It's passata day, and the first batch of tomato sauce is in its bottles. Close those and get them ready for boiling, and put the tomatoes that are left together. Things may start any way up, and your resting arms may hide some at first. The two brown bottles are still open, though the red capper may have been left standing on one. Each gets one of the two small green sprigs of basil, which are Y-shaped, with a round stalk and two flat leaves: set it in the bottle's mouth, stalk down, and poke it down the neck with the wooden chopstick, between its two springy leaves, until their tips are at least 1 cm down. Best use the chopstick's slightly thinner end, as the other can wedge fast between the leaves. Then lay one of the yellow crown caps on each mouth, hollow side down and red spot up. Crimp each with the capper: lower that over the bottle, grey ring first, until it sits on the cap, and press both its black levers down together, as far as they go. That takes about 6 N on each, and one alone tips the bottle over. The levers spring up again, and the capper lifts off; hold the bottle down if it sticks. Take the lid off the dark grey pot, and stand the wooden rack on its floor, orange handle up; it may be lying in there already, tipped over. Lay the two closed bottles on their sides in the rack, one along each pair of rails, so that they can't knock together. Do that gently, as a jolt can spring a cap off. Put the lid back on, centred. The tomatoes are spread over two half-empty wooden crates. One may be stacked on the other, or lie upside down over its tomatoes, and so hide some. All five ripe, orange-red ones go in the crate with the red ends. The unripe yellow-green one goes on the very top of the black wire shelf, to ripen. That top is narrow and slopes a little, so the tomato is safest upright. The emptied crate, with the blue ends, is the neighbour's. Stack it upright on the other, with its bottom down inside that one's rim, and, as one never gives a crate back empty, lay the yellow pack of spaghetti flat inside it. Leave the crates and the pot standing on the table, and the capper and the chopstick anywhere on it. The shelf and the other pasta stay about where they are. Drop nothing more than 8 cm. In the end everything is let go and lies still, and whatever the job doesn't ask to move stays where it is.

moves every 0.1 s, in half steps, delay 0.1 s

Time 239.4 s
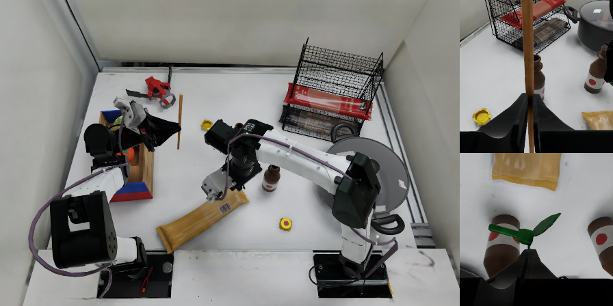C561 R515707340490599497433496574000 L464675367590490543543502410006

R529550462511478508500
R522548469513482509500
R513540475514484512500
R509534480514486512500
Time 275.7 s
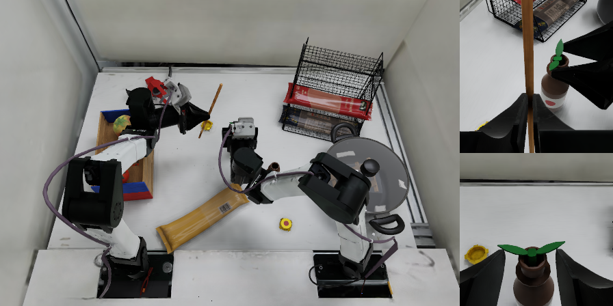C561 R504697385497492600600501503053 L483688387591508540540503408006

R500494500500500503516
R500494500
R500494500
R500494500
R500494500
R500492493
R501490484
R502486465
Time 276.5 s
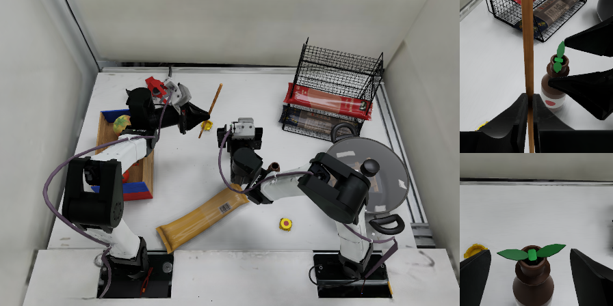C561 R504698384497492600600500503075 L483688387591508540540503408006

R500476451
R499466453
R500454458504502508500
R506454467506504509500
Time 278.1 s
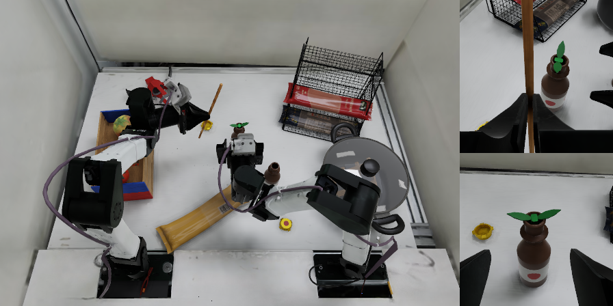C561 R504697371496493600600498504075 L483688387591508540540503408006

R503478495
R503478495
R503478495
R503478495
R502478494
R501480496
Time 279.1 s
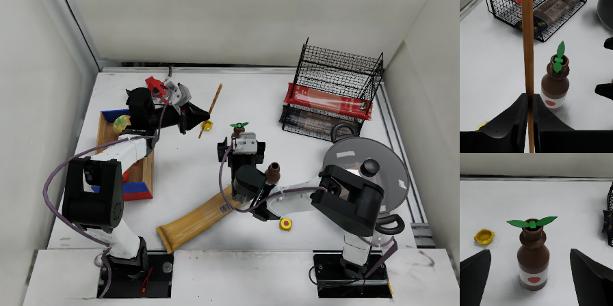C561 R504693370497492600600500503075 L483688387591508540540503408006

R498480499500500500505
R498462499500500500505
R506438499500494500500
R513422499500490500500
R521438495501474498500 L502492487502496497495
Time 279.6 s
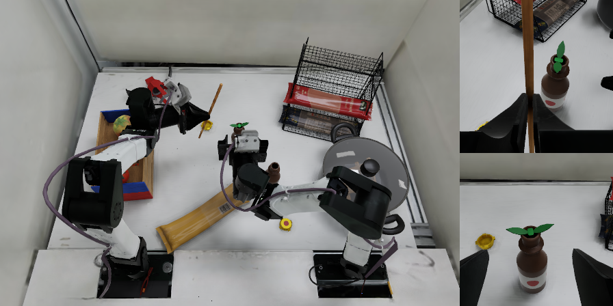C561 R505688369497491600600502503079 L483688387591508540540503408006

R527468490501462496500 L503484475503490495495
R528506488499454492500 L507470451509482491495
R522524489497450490500 L512456430511478488495
R507522490497454493500 L511454435511478488495
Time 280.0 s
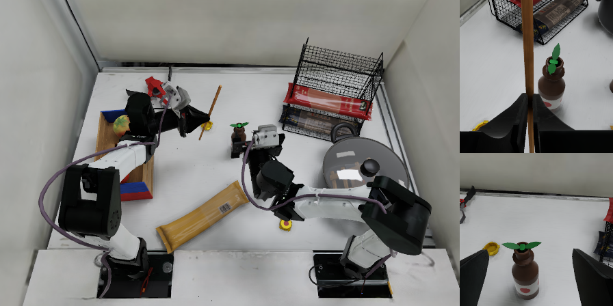C561 R512679366483488598598502517079 L483686382590505544544504410006

R502518487498454496500 L508452440512474486495
R501516484498454499500 L506456443510472485495
R506518485498454499500 L504470442506470487495
R511514481497452500500 L510462444508468486495
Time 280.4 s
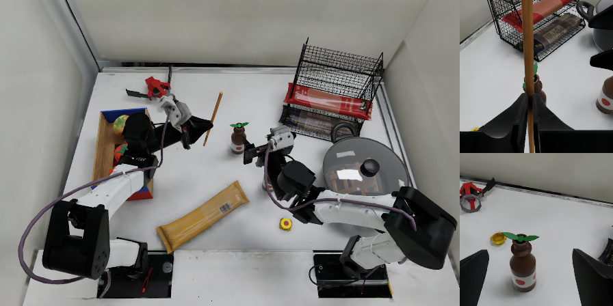C561 R517680364465487593594500535079 L486677370586496551552509415006

R510512478497448500500 L511458449507464483495
R502514480496454499500 L507478466502468487495
R497516481496460499500 L520490499496468485495
R488522482494464498500 L533500530491468484495
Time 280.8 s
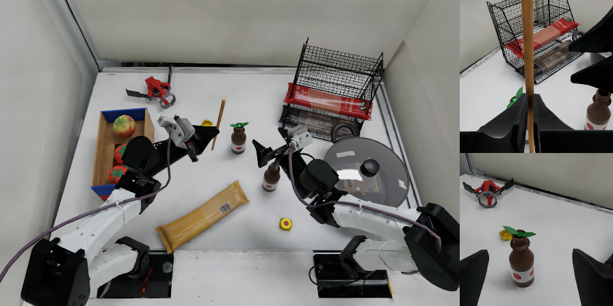C561 R523678361450484585586500551079 L491666359580482558560513421006

R489526485492472497500 L530512538489474488495
R492522490491480499500 L530500541495478487495
R490516493493486500500 L520474545503478485495
R492516497493492500500 L525464544505480482495
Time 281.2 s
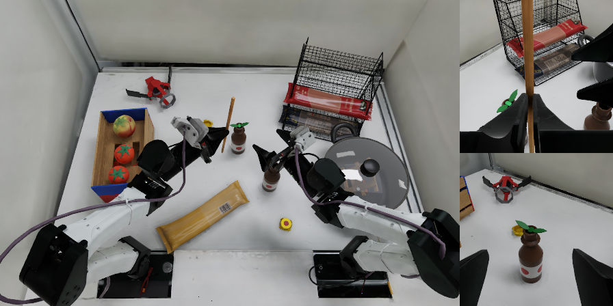C561 R523679359440485579580499560079 L497669361574484566567506426006

R497518500493494500500 L529466535506486485495
R499518502492496501500 L522470528505488486495
R499518502492498501500 L513474524504490488495
R499516504492498501500 L511476520504492491495
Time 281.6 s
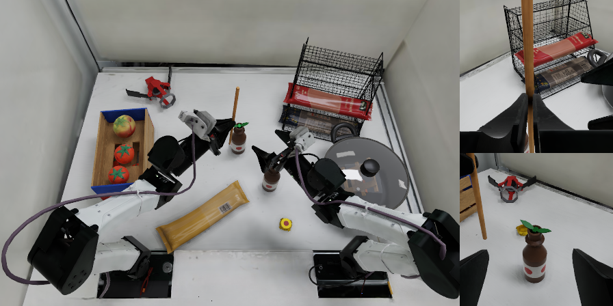C561 R522680358439485577578499562079 L501666366569480570572504430006

R499514504493498500500 L512482518504494491495
R499514504493498500500 L516484516503494492495
R499514504493498500500 L517486517501494491495
R499514504493498500500 L519486515501496491495
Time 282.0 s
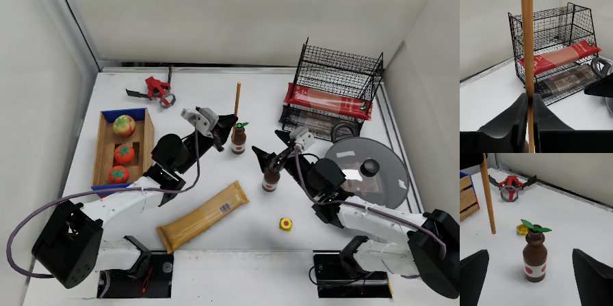C561 R522680358438485577578499562079 L503665368567477571573503432006

R499514504493498500500 L512486514503496492495
R499512504493498500500 L508488510502496494495
R499510504494500501500 L503490507502496494495
R499510504 L504490505502498494495
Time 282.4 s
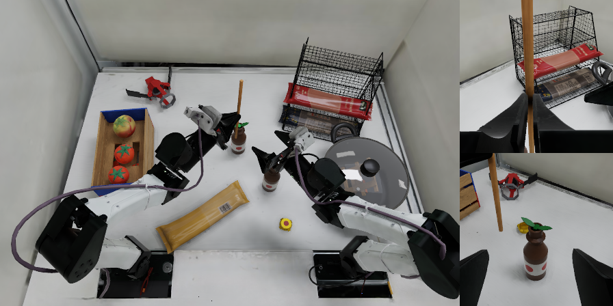C561 R522680358438486577578499562079 L504664369566476572574502433006

R499508504 L504490505
R499508504 L504492505
R499506504 L504494505
R499506504 L504494505
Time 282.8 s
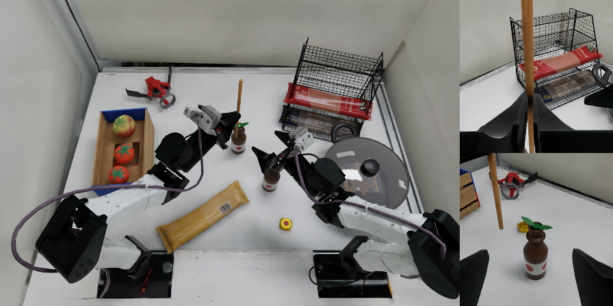C561 R522681358438486577578499563079 L504664369565475572574502433006

R499506504 L504496505
R499508504 L504496505
R499506504 L504496505
R499506504 L504496505
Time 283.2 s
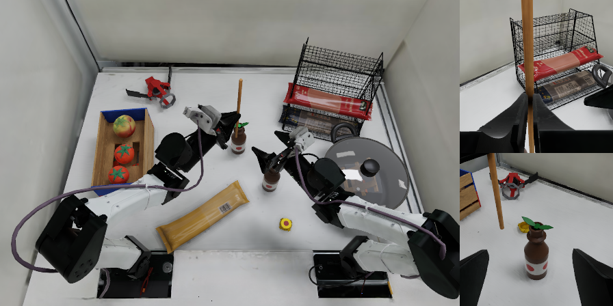C561 R522681358438486577578500563079 L504664369565475572574502433006

R501506506 L504496505
R501506506 L504496505
R501506506 L502494504
R499506504 L502494504
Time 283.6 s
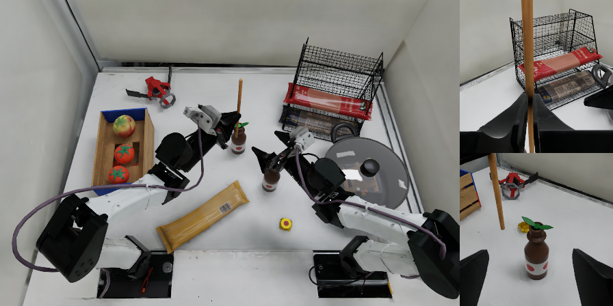C561 R522681358438487577578500563079 L504664369565475572574502433006

R499506504 L502496504
R499506504 L502496504
R499506504 L502496504
R499506504 L502496504
R500504503 L502496504
R500504503 L503496502
R500502503 L502496501
R500504503
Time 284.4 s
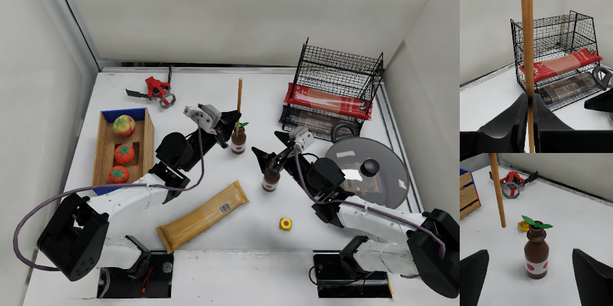C561 R522681358438487577578501562079 L505663370565474572575501433006

R500504503
R500504503
R500504503
R500502503 L500500510
R500504503 L500500522
L501500540
L504498554503500500495
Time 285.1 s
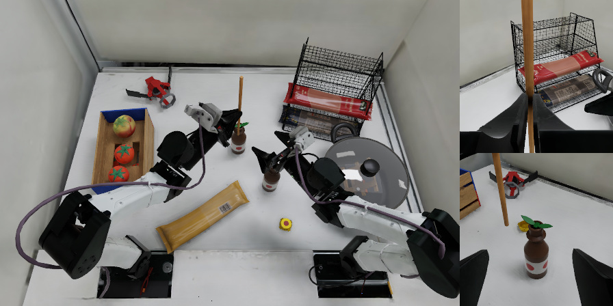C561 R522681359438487578578501562079 L505663371564474572575501434006

L504498561
L504498557
L502498538
L501502527
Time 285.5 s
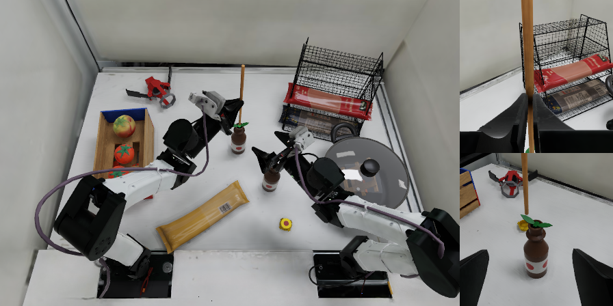C561 R522681359438487578578501562079 L507664381563474573576501435006

L501506520
L500510517
L499514512
L497514505
